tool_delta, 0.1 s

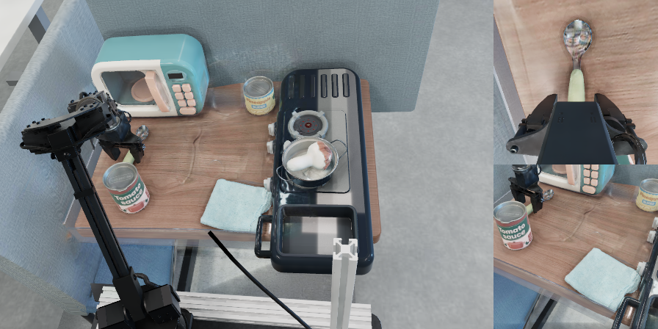R -350 719 600, 0 100 2, 97 1 -22, 44. Camera 744, -10 79 60, 99 13 0

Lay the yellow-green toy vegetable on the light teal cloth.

R499497505500499499497
